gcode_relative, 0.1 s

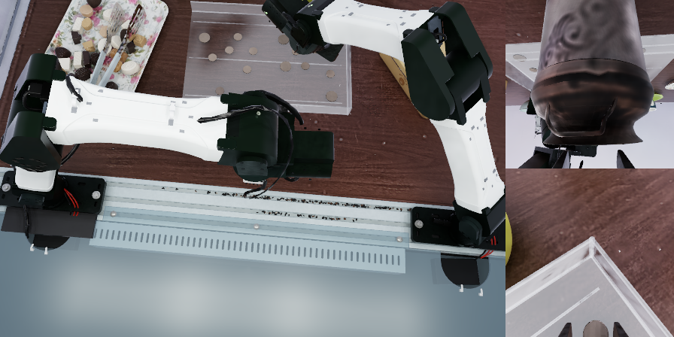R 409 -130 21, 59 -38 -71, -54 -84 1, 29. L 136 8 174, 71 -1 -71, 2 100 0, 35. Camera -166 5 817, 30 1 -95, 9 -100 2

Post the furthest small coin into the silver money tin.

T1 G91 G1 X-0.1 Y0.1 Z0.5 A0.0 B0.0 C0.0 S28.0
T2 G91 G1 X0.0 Y0.0 Z0.0 A0.0 B0.0 C0.0 S34.7
